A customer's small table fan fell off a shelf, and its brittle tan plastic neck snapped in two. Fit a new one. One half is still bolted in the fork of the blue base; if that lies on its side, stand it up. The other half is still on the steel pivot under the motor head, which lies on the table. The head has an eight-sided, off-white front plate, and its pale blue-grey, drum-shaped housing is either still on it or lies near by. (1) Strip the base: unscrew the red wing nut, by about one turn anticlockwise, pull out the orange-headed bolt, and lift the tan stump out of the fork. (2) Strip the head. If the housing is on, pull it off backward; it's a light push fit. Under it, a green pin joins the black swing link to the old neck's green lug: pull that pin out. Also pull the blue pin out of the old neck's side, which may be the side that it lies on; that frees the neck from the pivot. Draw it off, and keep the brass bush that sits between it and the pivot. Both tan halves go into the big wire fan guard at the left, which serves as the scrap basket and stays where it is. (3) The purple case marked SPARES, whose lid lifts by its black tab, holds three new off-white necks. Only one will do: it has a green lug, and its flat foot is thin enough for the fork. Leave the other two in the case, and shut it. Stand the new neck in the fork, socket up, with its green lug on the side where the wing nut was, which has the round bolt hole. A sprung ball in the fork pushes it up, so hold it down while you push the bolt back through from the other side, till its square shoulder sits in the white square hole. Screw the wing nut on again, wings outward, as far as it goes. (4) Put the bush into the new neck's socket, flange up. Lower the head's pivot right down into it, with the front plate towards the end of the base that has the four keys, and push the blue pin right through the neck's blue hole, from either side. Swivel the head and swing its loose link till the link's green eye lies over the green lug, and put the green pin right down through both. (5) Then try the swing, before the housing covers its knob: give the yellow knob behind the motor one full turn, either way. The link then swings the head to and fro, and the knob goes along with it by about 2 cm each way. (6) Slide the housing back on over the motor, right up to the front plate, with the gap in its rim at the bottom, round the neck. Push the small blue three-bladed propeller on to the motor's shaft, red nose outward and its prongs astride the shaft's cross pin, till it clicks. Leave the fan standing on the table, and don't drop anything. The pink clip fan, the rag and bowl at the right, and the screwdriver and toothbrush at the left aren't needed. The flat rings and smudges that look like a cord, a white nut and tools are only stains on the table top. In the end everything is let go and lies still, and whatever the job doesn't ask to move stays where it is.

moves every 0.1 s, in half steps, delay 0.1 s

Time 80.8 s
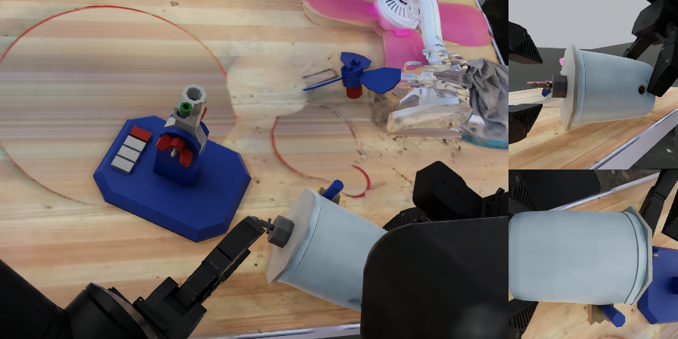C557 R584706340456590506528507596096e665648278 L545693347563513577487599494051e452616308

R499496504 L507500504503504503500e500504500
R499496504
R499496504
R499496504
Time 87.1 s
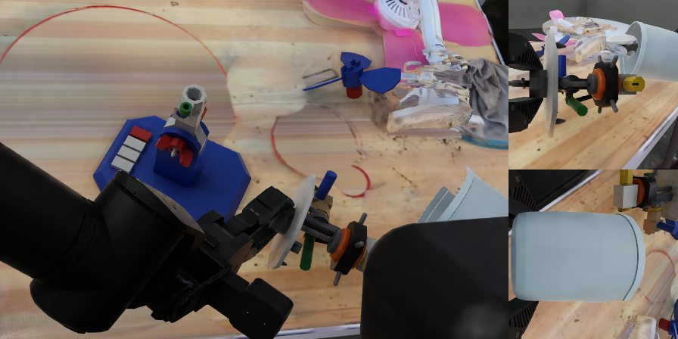C557 R627697348456586525556505582096e669640249 L553693355560551562477585452034e454597311

R426510580506520501490 L507474543434496510490
R437530551502508500490 L508478539449496507490e513482505
R460548530 L509480531464498504490e516498510
R488546508 L507490514482500500490
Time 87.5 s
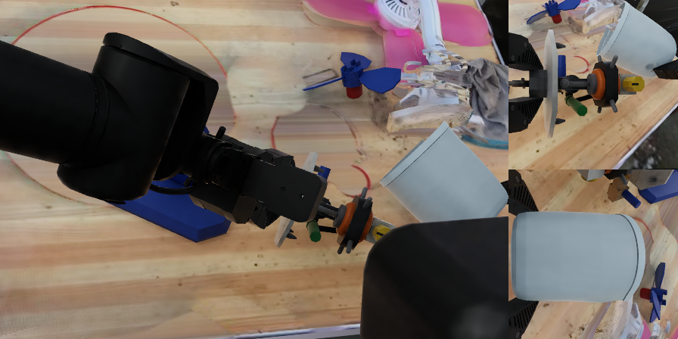C557 R617701362459584534567503574096e664650262 L553690361554577534474554420034e455589311

R497528497 L509492506
R503514497498502500514 L507498497
R501512494498502500513 L505498495
R501510494498500500510 L505496497
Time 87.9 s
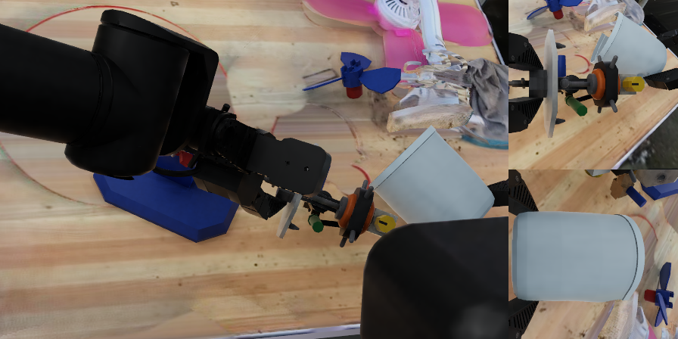C557 R616704364458584534567503574099e662652262 L553690362553579531474550418034e456589312

R501508494498500500506 L505496497
R504510493 L505496497
R504510493 L505496497
R504510493 L505496497
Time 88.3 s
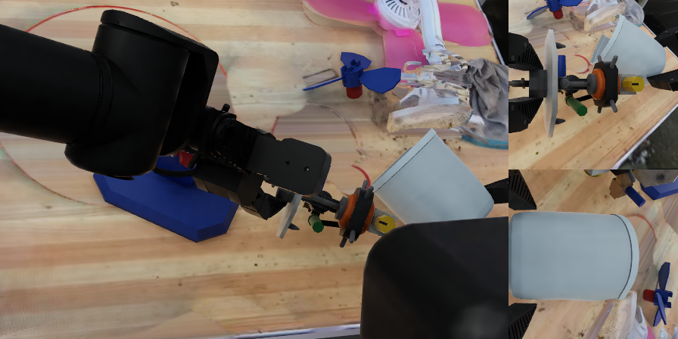C557 R616704364458584535567503574107e662652262 L553690362554579531474550418034e456589312

R504510493 L504498499
R504510493 L502498498
R504508493
R501506494
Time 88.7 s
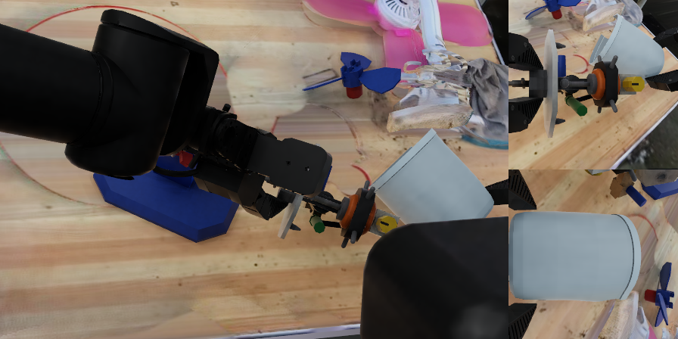C557 R616705363458584534567503574107e662652262 L554690362554578531474550418034e456589312

R501504496
R501504496
R501504496
R501504496
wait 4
R505488497
R508476494
